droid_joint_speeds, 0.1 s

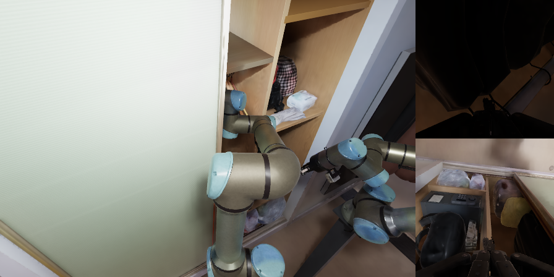R joints 120 -129 141 -128 -102 22, 239 -72 1230, 47 4 -88, -10 99 0, 0. L joints 60 -80 100 -180 -26 18, 695 329 1511, 81 57 -15, -41 72 56, 0. Camera -155 615 2063, 64 -34 -69, -47 -88 0

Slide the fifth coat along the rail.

[0.00, 0.00, 0.00, 0.00, 0.00, 0.00, 1.00, 0.04, 0.06, -0.05, -0.03, -0.04, 0.03, 1.00]
